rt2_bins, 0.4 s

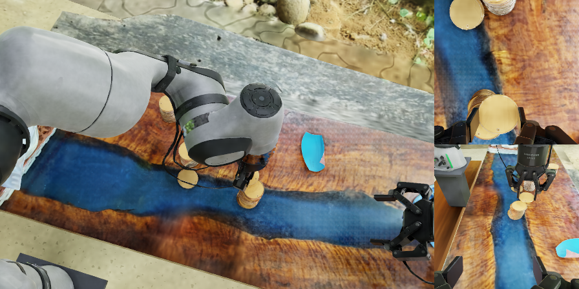R 332 -351 193, -2 77 -64, 100 3 0, 89. L 398 -83 86, 1 -1 -100, 98 -19 1, 52. Camera 59 -101 978, 40 12 -91, 28 -96 0

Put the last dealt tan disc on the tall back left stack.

0 128 128 128 128 128 128 0 171 198 130 129 129 128 138
